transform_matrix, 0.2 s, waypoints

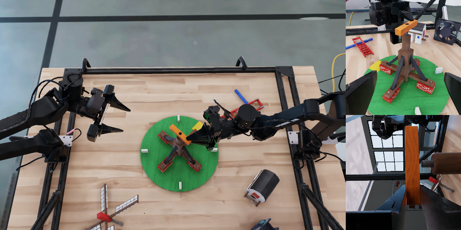R -10 -27 199, -26 96 1, -1 1 -100, 14. L 55 189 214, -23 -93 -29, -97 24 1, 70. Camera -297 26 1022, 41 0 -91, -1 -100 -1
right matrix: 0.964 -0.013 -0.265 -0.010 0.265 0.005 0.964 -0.027 -0.011 -1.000 0.008 0.199; gripper: 0.014
left matrix: -0.055 -0.971 -0.231 0.055 -0.281 0.237 -0.930 0.189 0.958 0.013 -0.286 0.214; gripper: 0.070

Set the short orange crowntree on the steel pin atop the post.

right matrix: 0.965 -0.015 -0.263 -0.010 0.263 0.004 0.965 -0.027 -0.014 -1.000 0.008 0.195; gripper: 0.000
